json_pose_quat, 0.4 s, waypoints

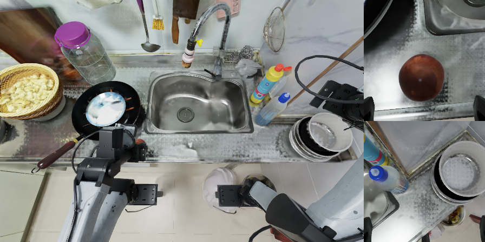R 217 -394 334, 45 -33 -83, -60 -80 0, 98. L 175 219 91, 49 -4 -87, -7 -100 0, 89. Camera 4 8 709, 42 2 -91, 1 -100 -2
{"right": {"position": [0.217, -0.394, 0.334], "rotation": [0.091, 0.907, -0.303, 0.279], "gripper": 0.098}, "left": {"position": [0.175, 0.219, 0.091], "rotation": [0.010, 0.967, -0.032, 0.252], "gripper": 0.089}}

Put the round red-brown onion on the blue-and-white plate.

{"left": {"position": [0.199, 0.220, 0.023], "rotation": [0.010, 0.967, -0.030, 0.252], "gripper": 0.090}}
